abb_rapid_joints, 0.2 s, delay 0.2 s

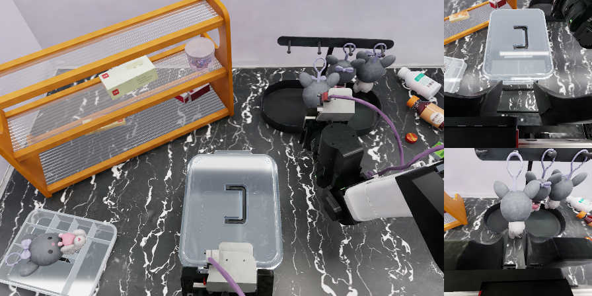R joints 25 119 51 61 24 4, 503 -155 86, 100 -1 -9, -1 -100 -1, 31. L joints -89 93 65 -61 -64 -88, 141 25 137, 90 1 -43, 0 -100 -1, 69. Camera 4 0 705, 56 7 -83, 4 -100 -6
T_ROB_R: MoveAbsJ [24.6,118.7,51.1,61.3,24.2,3.6], vmax, fine, tool0;
T_ROB_R: g_MoveTo 30.8;
T_ROB_L: MoveAbsJ [-89.2,93.2,64.9,-60.5,-64.4,-87.9], vmax, fine, tool0;
T_ROB_L: g_MoveTo 69.4;

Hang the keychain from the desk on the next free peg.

T_ROB_R: MoveAbsJ [24.5,118.0,51.6,64.7,22.9,3.2], vmax, fine, tool0;
T_ROB_R: g_MoveTo 0.0;
T_ROB_L: g_MoveTo 34.7;
